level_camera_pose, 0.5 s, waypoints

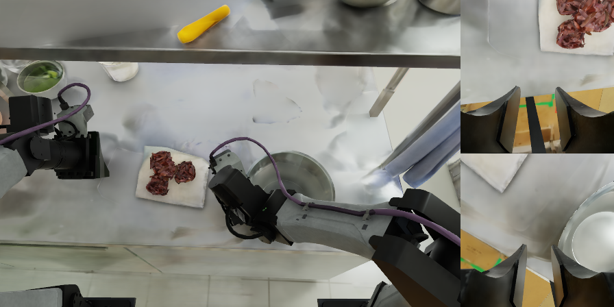R 3 718 251, -29 78 55, 86 -4 51, 29. L -322 650 309, 18 88 44, 98 -16 -8, 42. Camera 843, -1 88 48, 100 1 0
R501679313471578555586496551029 L419663327518588544598484492042

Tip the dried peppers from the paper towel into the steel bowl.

R481687335495560580598520491030 L425687348530579553595474485029
